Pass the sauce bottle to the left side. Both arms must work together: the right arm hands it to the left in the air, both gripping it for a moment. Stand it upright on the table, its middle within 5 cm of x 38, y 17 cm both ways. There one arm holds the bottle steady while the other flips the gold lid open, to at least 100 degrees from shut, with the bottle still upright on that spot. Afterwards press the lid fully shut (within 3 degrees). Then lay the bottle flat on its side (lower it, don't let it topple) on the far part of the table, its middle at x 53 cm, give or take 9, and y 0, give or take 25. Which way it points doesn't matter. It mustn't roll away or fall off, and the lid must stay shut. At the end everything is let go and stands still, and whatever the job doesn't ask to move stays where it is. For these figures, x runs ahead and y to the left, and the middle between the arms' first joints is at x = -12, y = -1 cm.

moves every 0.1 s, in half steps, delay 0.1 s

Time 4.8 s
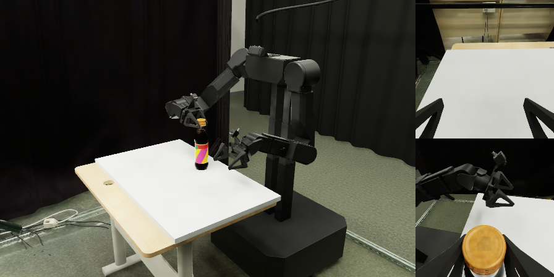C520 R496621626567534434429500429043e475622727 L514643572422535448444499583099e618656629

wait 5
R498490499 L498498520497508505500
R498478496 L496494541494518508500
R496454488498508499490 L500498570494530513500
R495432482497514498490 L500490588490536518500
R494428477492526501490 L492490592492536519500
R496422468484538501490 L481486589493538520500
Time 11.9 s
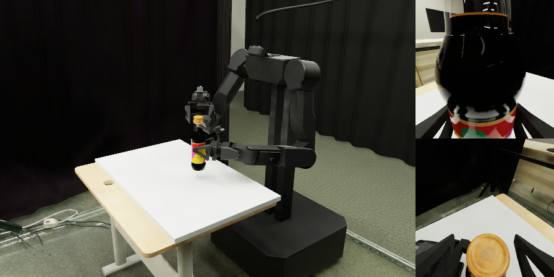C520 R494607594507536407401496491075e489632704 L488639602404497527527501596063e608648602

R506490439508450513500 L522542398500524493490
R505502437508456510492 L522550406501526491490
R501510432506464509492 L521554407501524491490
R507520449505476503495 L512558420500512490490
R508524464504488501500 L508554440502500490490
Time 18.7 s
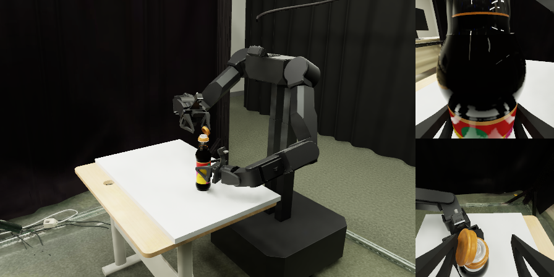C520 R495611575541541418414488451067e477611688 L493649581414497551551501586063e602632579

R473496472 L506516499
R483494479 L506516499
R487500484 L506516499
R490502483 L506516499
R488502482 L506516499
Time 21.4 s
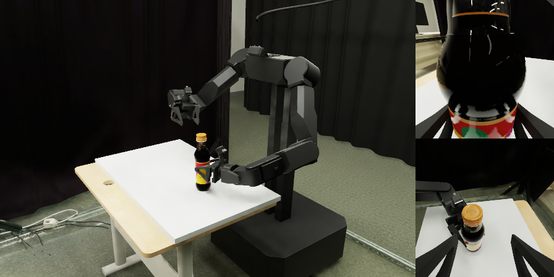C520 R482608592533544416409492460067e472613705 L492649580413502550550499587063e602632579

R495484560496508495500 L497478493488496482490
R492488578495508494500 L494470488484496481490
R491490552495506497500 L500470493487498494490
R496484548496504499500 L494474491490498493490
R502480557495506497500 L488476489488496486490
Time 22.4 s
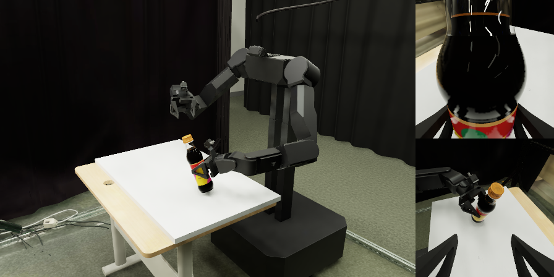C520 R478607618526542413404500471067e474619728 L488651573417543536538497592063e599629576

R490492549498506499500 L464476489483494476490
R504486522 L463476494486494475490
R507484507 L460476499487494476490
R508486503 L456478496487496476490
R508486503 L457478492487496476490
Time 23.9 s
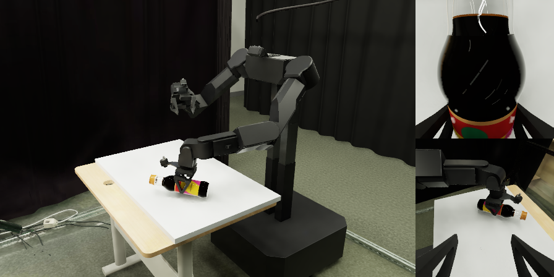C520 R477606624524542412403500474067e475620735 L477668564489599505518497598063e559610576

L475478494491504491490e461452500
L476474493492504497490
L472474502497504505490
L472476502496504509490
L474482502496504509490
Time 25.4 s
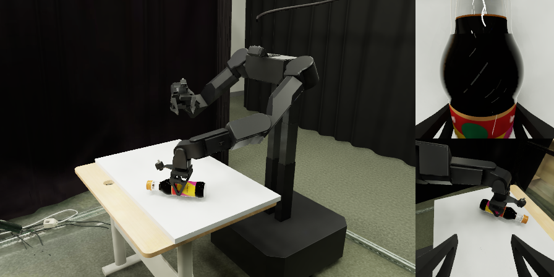C520 R477606624524542412403500474067e475620735 L474669563493600502519499598063e552603577

L496494502
L496496502
L496496502
L496496502
L497496500
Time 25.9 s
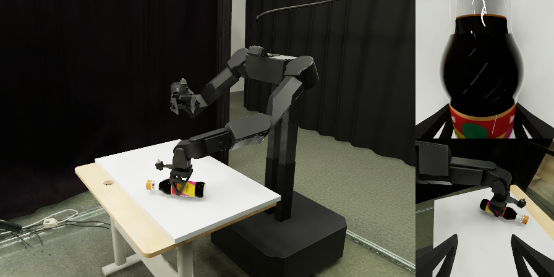C520 R477606624524542412403500474067e475620735 L474669563493600501519500598063e552603577

L497496500
L497498500
L500500500
L500500500500500500514
hold
L501498498500500500514
L504500498
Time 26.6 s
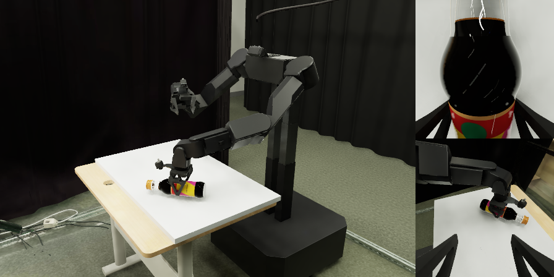C520 R477606624524542412403500474067e475620735 L473669564492600501521501598075e552603577

L505496496502498501515
L508492496502498501515
L512476494504498505508
L512466496503498510500
L519446497503498517500
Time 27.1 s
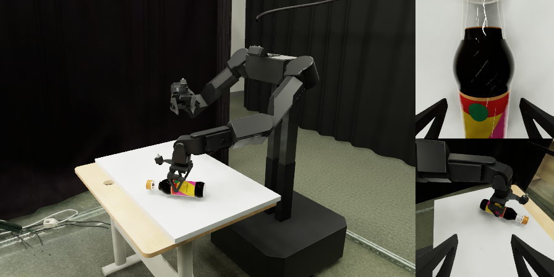C520 R477606624524542412403500474067e475620735 L473661562487599501520502598089e557603574

L524436504506500519500e570506459
L520438502503502519500e559494461
L522448493496504512500
L508472506500504507500
L503496507
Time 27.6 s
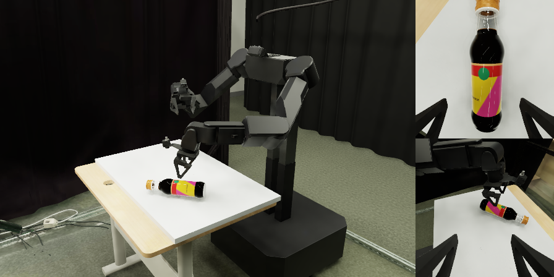C520 R477606624524542412403500474067e475620735 L477647562473596504520501598089e568604567

L503508502
L503510502
L503510502
L506510502
L504510501
L503508502
L503508502
L503506502
L502504501
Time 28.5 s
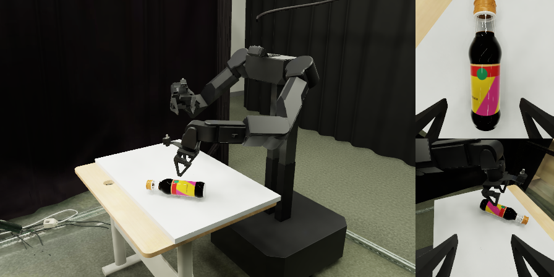C520 R477606624524542412403500474067e475620735 L477647562473596504520501598089e568604567

hold
hold
hold
hold
hold
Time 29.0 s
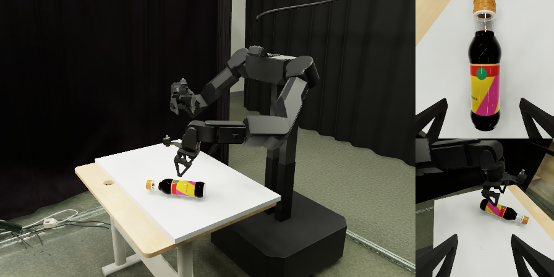C520 R477606624524542412403500474067e475620735 L477647562473596505520501598089e568604567

hold
hold
hold
hold
hold
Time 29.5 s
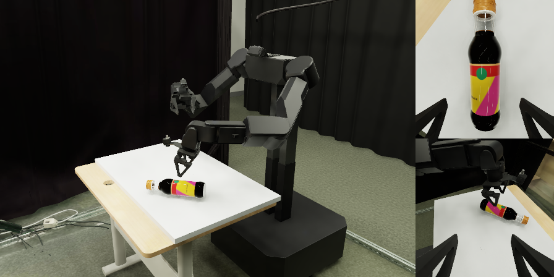C520 R477606624524542412403500474067e475620735 L477647562473596505520501598089e568604567

hold
hold
hold
hold
hold
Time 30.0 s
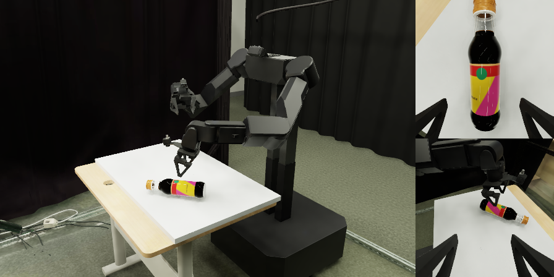C520 R477606624524542412403500474067e475620735 L477647562473596505520501598089e568604567

done
